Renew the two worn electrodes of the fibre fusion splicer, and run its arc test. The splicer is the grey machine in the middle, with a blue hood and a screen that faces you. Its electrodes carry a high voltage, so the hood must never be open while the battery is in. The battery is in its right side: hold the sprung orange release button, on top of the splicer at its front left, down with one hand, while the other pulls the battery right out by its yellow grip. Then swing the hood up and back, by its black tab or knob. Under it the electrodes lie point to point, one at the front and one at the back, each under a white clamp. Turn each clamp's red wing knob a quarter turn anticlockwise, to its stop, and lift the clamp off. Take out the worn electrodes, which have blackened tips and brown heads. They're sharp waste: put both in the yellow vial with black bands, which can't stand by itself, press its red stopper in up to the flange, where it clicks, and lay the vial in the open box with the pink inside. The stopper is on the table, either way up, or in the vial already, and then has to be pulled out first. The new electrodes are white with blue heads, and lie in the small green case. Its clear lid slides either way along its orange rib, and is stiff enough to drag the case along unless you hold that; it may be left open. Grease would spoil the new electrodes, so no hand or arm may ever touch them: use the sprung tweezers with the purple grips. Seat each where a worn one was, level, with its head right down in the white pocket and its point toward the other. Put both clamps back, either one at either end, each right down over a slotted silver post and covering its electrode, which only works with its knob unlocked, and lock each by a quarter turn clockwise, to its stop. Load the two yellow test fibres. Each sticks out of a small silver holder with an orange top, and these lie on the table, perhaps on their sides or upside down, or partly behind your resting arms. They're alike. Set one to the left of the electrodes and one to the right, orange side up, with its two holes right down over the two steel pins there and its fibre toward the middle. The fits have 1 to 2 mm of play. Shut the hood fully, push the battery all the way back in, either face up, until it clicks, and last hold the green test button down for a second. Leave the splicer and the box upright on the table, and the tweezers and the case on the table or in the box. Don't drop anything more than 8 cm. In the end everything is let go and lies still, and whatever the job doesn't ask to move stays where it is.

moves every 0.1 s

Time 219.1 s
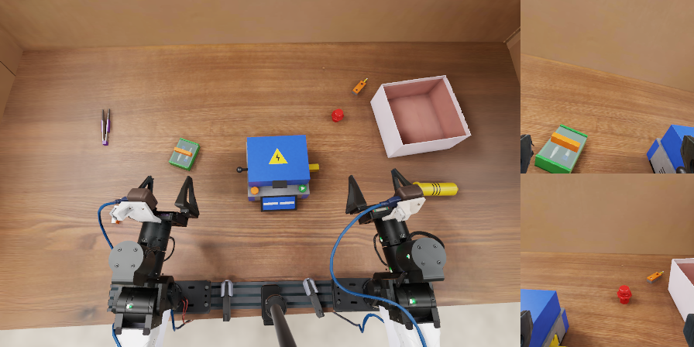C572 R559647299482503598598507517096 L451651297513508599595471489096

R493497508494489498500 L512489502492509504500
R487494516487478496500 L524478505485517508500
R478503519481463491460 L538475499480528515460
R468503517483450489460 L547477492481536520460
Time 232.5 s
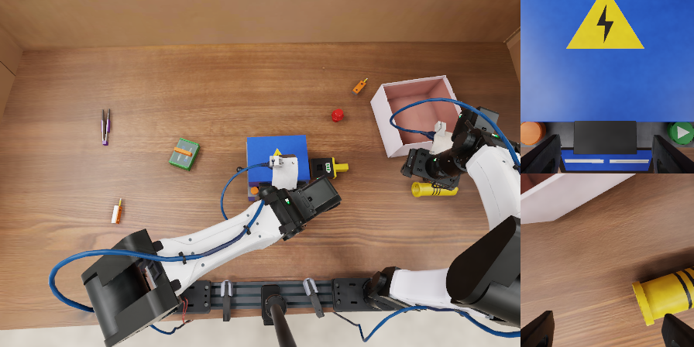C572 R602678307504599513591501458069 L511673296498585553600501502059

R545493488492569504500
R544492489494569505500
R543493489496568506500
R540498490497565506500
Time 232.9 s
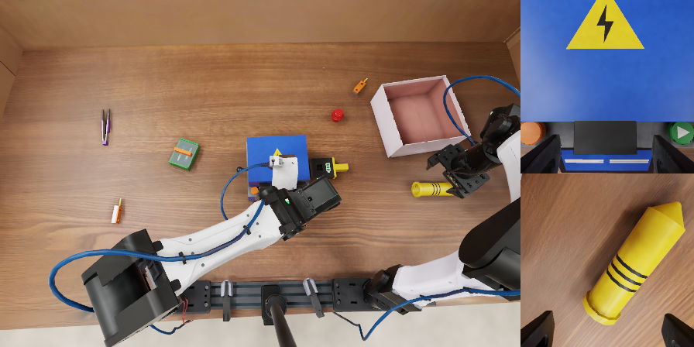C572 R616678303502600500545499411069 L511673296498585553600501502059

R536504490499561507500
R522510494501543505500
R509513496501526503500
R501506499501513502500
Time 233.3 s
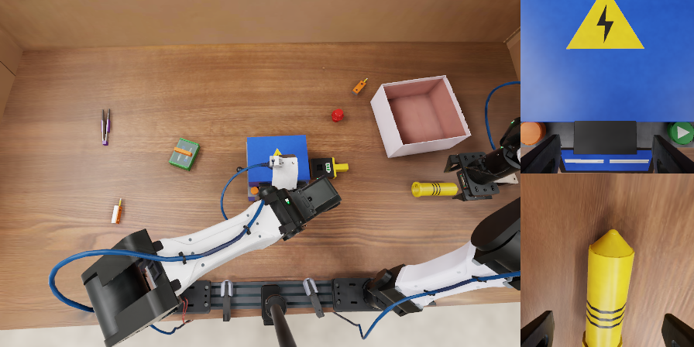C572 R624682301497600498506499400069 L511673296498585553600501502059

R498503498501508502500
R497501496500505502500
R498501496500504501500
R498501496500503501500
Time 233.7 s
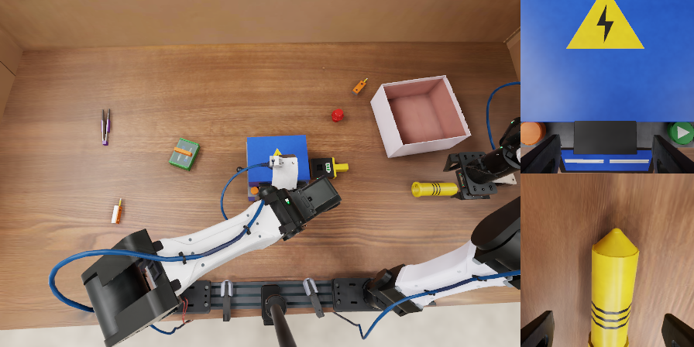C572 R623682301497600499503499400069 L511673296498585553600501502059

R498501496500503501500
R497501496
R498500497
R500498498
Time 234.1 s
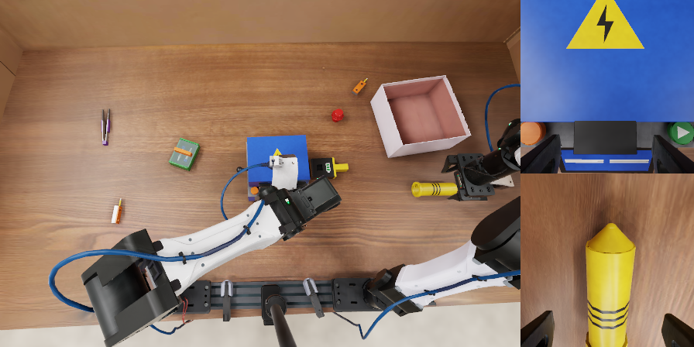C572 R622683301495600498501499400069 L511673296498585553600501502059

R501497499
R501497499
R501497500
R501497500
R501497500
R501497500
R501497501
R501497501
R501498501
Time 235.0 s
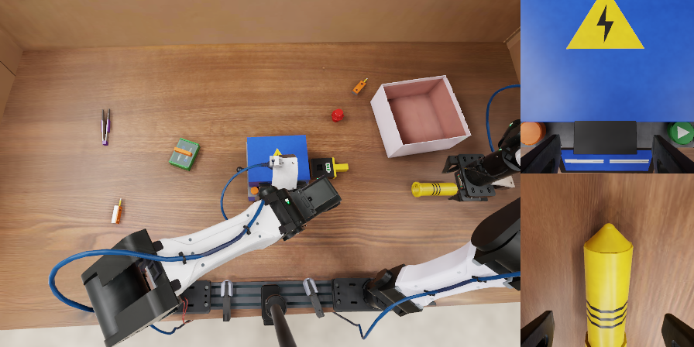C572 R622683300495600499501499400069 L511673296498585553600501502059

hold
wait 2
R500509501 L500499500501500500472
R499520501 L500499500501500500472
R497526498499500500500 L502480507502500498486
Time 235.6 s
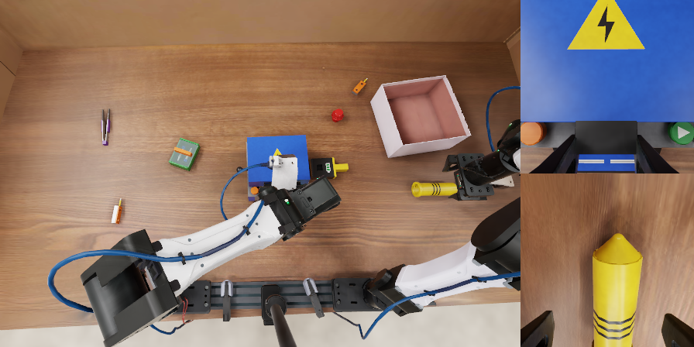C572 R624685302498600502501502400069 L511673296498584554600500503036

R495528495 L505460513504500495500
R495525496497501502500 L505453521503500496500
R495523496496501502500 L505450527503500497500
R494521495496501502500 L503450533503500498506
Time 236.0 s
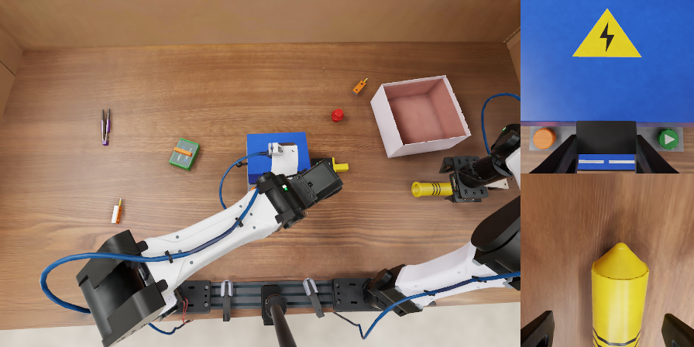C572 R624688302500600504500504400069 L511664301499586551600499503036

R494521494495501503500 L503449539503500498500
R494518494495500503500 L502453547503501499500
R495516495495500503500 L502460550
R495516495495500503500 L501467556502502501500
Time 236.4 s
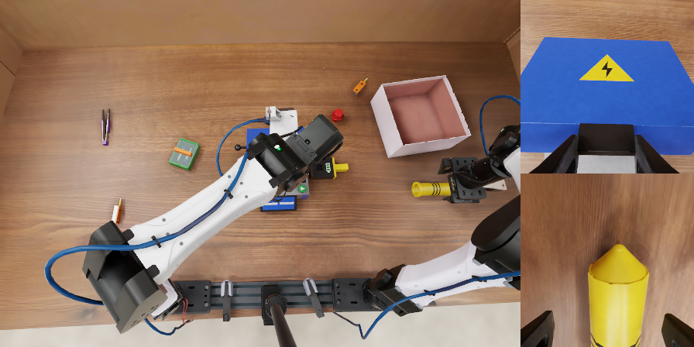C572 R624689302499600504500504400069 L511651314500586551600497505036

R495515495495500503500 L501472562
R495515495495500503500 L500481566501503501500
R496512496496500502500 L500489566500503501500
R497507497 L500500564497504501500
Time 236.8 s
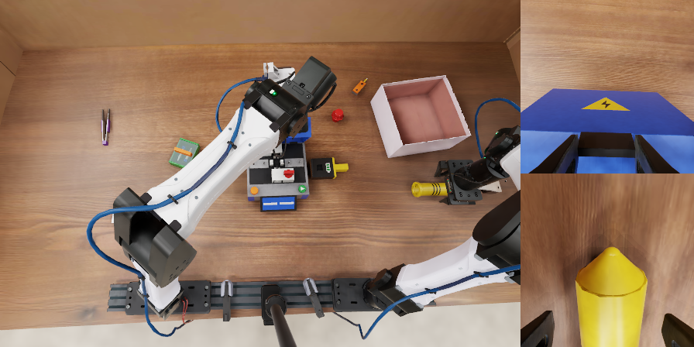C572 R623693301497600500499500400069 L510647333500587549600497506036

R499503498 L500508562496504501500
L500515558500503501500
L500521554504503501500
L501525546505502501500
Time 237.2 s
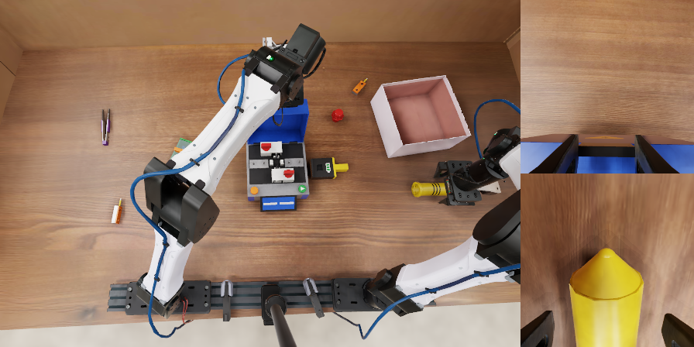C572 R623693300497600499499499400069 L510652350500588548600498504036

L501529542504502501500
L501530535
L501530530
L500526519499501501500
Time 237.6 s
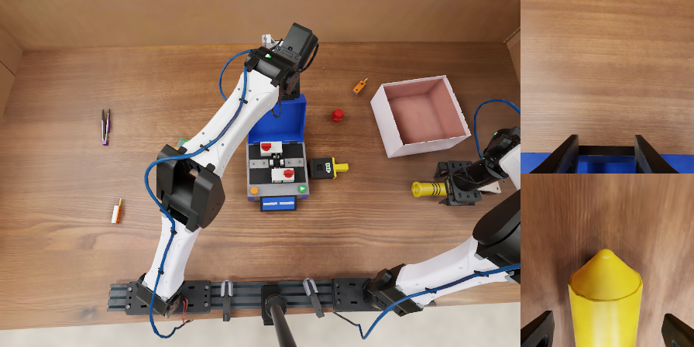C572 R623693300497600499499499400069 L510660359500586550600498504036

L499524510497501501500
L500518505497501501500
L500517504497501501500
L500517504497501501500
L500517504497501501500
L500517504497501501500
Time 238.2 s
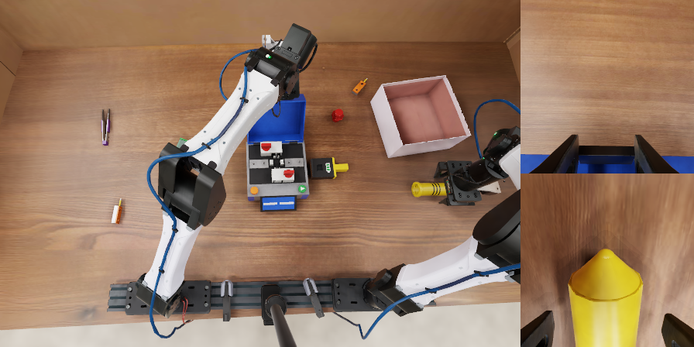C572 R623693300497600499499499400069 L510661360499586550600498504036

L500517504497501501500
L500515503497501501500
L500512501497501501500
L500508499
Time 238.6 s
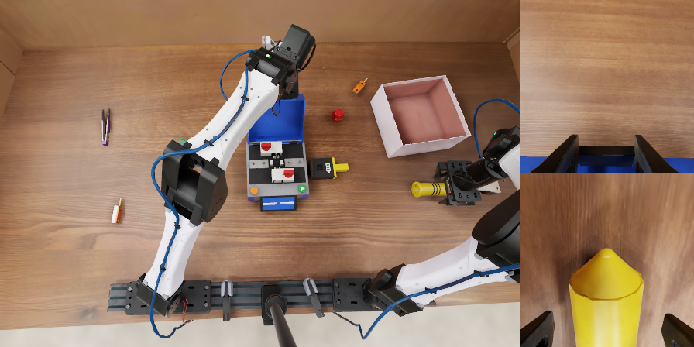C572 R623693300497600499499499400069 L510664362499587550600499503036

L500506497
L500504496
L500503497
L501503497
R500500500500500500460 L501502497499501500519
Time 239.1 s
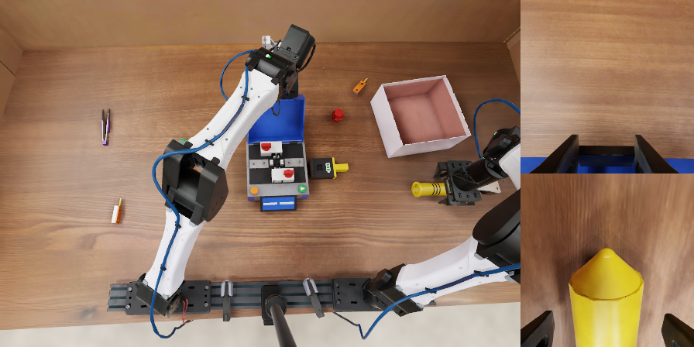C572 R623693300497600499499499400058 L509665362499587549600499503040

R500500500500500500460 L501502497499501500519
R500500500500500500474 L502500500500500500511
R500500500500500500488 L502497501
R500500500500500500488 L502495502
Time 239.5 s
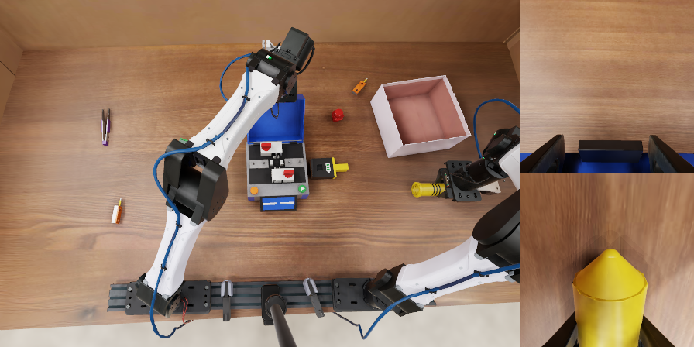C572 R623693300497600499499499400034 L509667361498589546600501502054

R500500500500500500488 L502494502
R503495503502500499490 L507487501504500498500
R505491506503500497490 L512479500505501497500
R507486508504500497490 L514474499506502496500
R508481510505500496490 L515467499507502496500
R508477510505500496490 L514466497507502496500
R508473510505500496490 L513464496506502496500
